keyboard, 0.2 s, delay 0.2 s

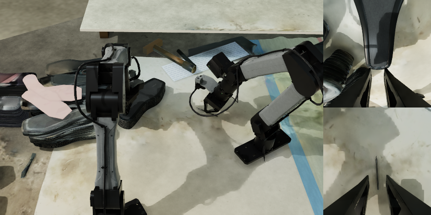R 177 955 938, -32 92 22, 55 -1 83, 39. L -136 917 885, -1 100 -5, 85 -2 -52, 29. Camera 994, 0 71 70, 100 0 0

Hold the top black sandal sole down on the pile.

R> x1 L> r1 w1 x1
